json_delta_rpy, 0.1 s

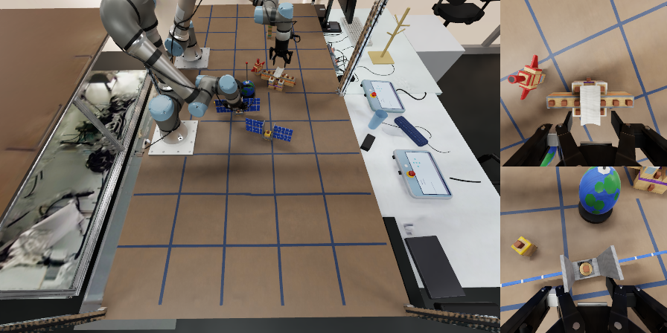R 357 -212 57, 8 39 -92, 99 -15 3, 63. L 615 68 151, 1 1 -100, 92 -38 1, 68. Camera 434 -1131 991, -1 49 -87, 100 -1 -1

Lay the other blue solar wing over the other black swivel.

{"right": {"position": {"x": -0.3, "y": 0.1, "z": -0.3}, "grip": 0.87}}
